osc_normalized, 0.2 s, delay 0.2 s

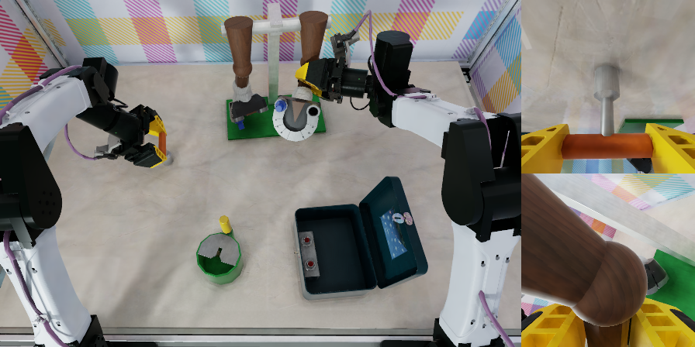R 531 -79 175, 31 94 -14, 39 -26 -88, 29. L 434 241 66, 8 -51 -86, 99 14 1, 64. Camera 1 -3 701, 49 2 -87, 0 -100 -2

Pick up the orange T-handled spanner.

[0.000, 0.000, 0.000, 0.000, 0.000, 0.000, 1.00, 0.001, 0.002, -0.035, 0.002, 0.003, 0.005, 0.53]
